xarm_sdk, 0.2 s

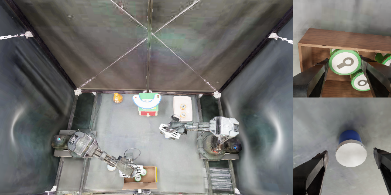R 67 -150 41, 0 1 -100, -47 -88 -1, 62. L -188 96 28, 1 -1 -100, 19 -98 1, 42. Camera -212 17 1258, 43 -1 -90, 1 -100 1
right.set_servo_cartesian([66.9, -150.0, 41.0, -179.3, 0.3, -27.8])
right.set_gripper_position(717)
left.set_servo_cartesian([-187.8, 95.7, 28.0, 179.6, -0.3, 11.2])
left.set_gripper_position(492)

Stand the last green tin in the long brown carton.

right.set_servo_cartesian([66.8, -150.3, 40.7, -179.2, 0.3, -27.8])
right.set_gripper_position(329)
left.set_servo_cartesian([-187.9, 96.4, 27.3, 179.9, -0.7, 11.2])
left.set_gripper_position(708)
